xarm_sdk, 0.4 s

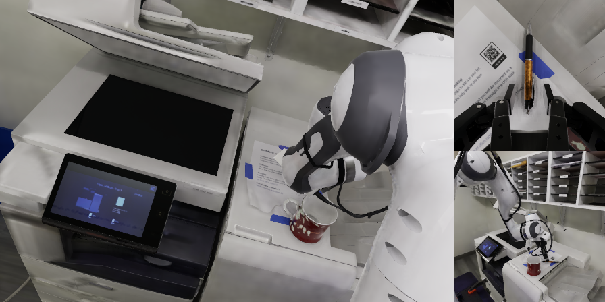R 589 -104 22, 22 -26 -94, -77 -64 0, 41. Camera -75 240 727, 71 -9 -70, 9 -97 21
arm.set_servo_cartesian([588.7, -103.8, 22.0, -179.8, -19.8, -50.3])
arm.set_gripper_position(396)

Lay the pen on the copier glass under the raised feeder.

arm.set_servo_cartesian([591.6, -105.2, 21.6, -179.9, -20.0, -50.2])
arm.set_gripper_position(398)
